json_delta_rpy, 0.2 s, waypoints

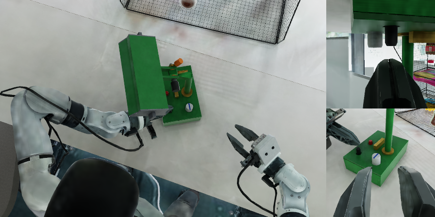R 279 -190 158, 47 85 -25, 88 -48 2, 26. L 307 -15 80, 62 -66 -43, 73 69 0, 0. Camera 83 -81 889, 26 10 -96, 33 -95 -1

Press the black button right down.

{"right": {"position": {"x": -1.7, "y": -4.8, "z": -3.7}, "rotation": {"roll": 0.0, "pitch": 1.0, "yaw": -0.9}, "grip": 0.30}, "left": {"position": {"x": -0.9, "y": 1.0, "z": -1.4}, "rotation": {"roll": 0.0, "pitch": 0.3, "yaw": 0.0}}}
